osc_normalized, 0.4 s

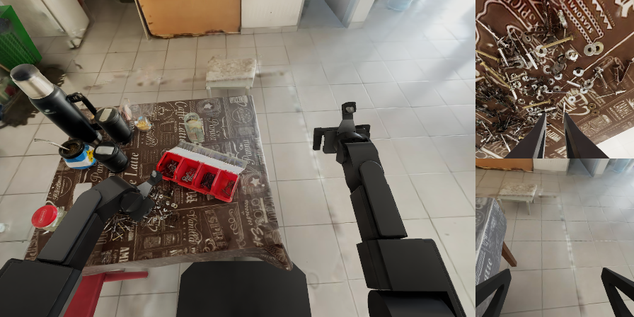R 612 -267 188, 83 -8 -55, -2 -99 13, 99. L 410 316 50, 2 0 -100, -57 -82 -1, 19. Base. Camera 219 25 704, 50 0 -87, 0 -100 0

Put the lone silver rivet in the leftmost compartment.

[0.000, 0.000, 0.002, 0.000, 0.000, 0.000, -0.98, -0.019, 0.001, -0.063, -0.009, 0.027, -0.007, 0.61, 0.000, 0.000, 0.000]
